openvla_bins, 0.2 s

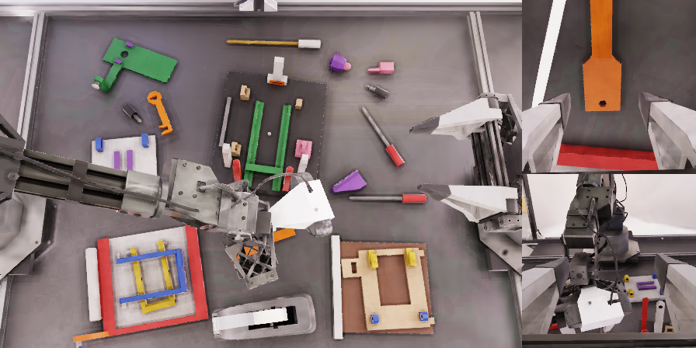R 187 -16 514, -100 -1 -9, -2 -95 31, 61. L -19 108 748, 2 30 95, 32 90 -29, 48. Camera 798, 1 -30 -96

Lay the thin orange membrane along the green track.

128 128 128 128 128 128 255 128 130 137 128 128 127 199
